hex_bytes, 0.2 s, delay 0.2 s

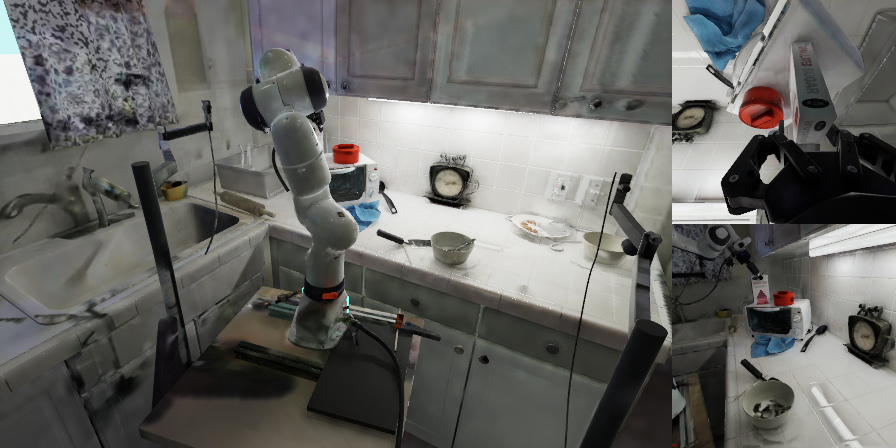R -88 325 1556, 30 83 47, -85 1 52, 61. Camera 676, 0 44 90, 100 0 0

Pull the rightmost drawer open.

6F971F63985C85E9134C1
